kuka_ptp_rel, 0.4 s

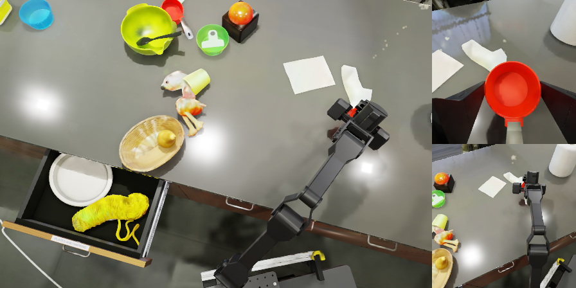R joints -53 138 130 -31 1 1, 385 -524 94, 44 -63 -64, -82 -58 0, 72. Camera 144 11 1011, 27 -6 -96, -22 -98 0

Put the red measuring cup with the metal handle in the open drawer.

PTP_REL {A1 0.07, A2 -3.71, A3 0.07, A4 -3.85, A5 0.06, A6 0.05}
GRIP(66.6)
